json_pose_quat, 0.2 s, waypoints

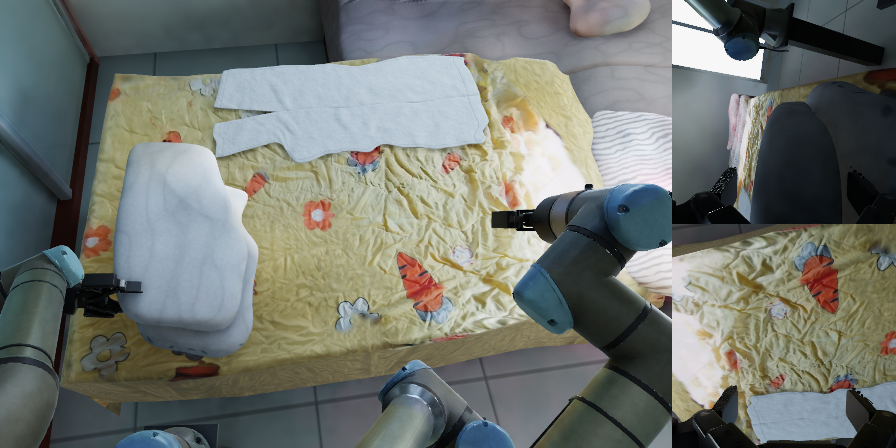R 369 -369 414, 46 -1 -89, 2 100 0, 88. L 314 368 185, 7 -93 -36, -16 35 -92, 88. Camera -4 -6 1125, 46 -4 -89, -3 -100 3
{"right": {"position": [0.369, -0.369, 0.414], "rotation": [0.234, 0.012, 0.972, -0.002], "gripper": 0.088}, "left": {"position": [0.314, 0.368, 0.185], "rotation": [0.017, 0.084, -0.820, 0.565], "gripper": 0.088}}

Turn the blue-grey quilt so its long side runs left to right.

{"left": {"position": [0.315, 0.363, 0.184], "rotation": [0.017, 0.084, -0.820, 0.566]}}
